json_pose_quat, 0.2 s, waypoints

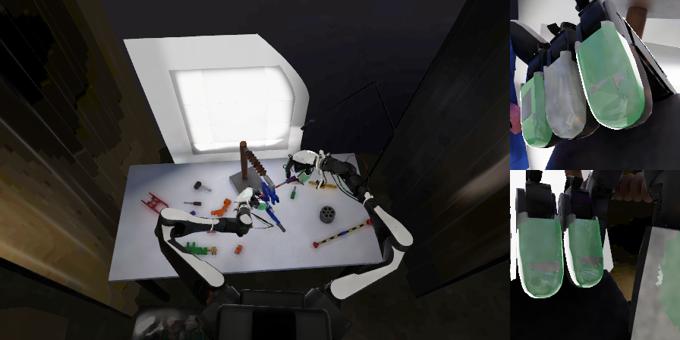R 468 -84 271, -48 80 -37, -86 -52 -1, 18, tips 45 98 72, 49 54 77, 24 79 11, 36 79 -5, 51 78 -21. L 439 14 127, 40 -85 -34, 83 50 -26, 15, tips 21 -95 66, 22 -52 69, 16 -78 7, 32 -76 -5, 50 -74 -17. Camera -192 45 1306, 56 2 -83, 3 -100 0
{"right": {"position": [0.468, -0.084, 0.271], "rotation": [0.280, -0.722, 0.405, 0.487], "gripper": 0.018, "thumb": [0.045, 0.098, 0.072], "index": [0.049, 0.054, 0.077], "middle": [0.024, 0.079, 0.011], "ring": [0.036, 0.079, -0.005], "little": [0.051, 0.078, -0.021]}, "left": {"position": [0.439, 0.014, 0.127], "rotation": [0.437, 0.337, 0.746, -0.372], "gripper": 0.015, "thumb": [0.021, -0.095, 0.066], "index": [0.022, -0.052, 0.069], "middle": [0.016, -0.078, 0.007], "ring": [0.032, -0.076, -0.005], "little": [0.050, -0.074, -0.017]}}

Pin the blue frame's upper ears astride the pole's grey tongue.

{"right": {"position": [0.465, -0.081, 0.274], "rotation": [0.284, -0.721, 0.404, 0.486], "gripper": 0.000}, "left": {"rotation": [0.441, 0.338, 0.744, -0.372], "gripper": 0.000, "thumb": [0.021, -0.096, 0.066]}}
